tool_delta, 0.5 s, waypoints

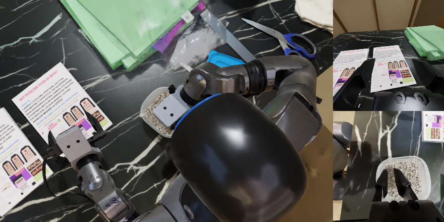R 8 870 193, -41 81 -41, -69 2 72, 14. L -210 808 178, -49 34 81, 86 1 51, 82. Camera 914, 0 97 25, 100 0 0

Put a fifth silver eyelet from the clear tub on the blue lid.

R496499504500500501492 L500500500500500500500
